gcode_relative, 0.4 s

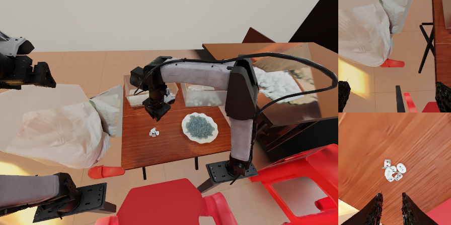R 250 -13 109, 0 2 -100, -74 -67 -1, 24. L 273 348 306, 44 -2 -90, -3 -100 1, 94. Camera -104 28 577, 62 -17 -77, -19 -98 7

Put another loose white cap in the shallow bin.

T1 G91 G1 X0.9 Y7.7 Z-35.2 A0.8 B-0.6 C-4.5 S24.5
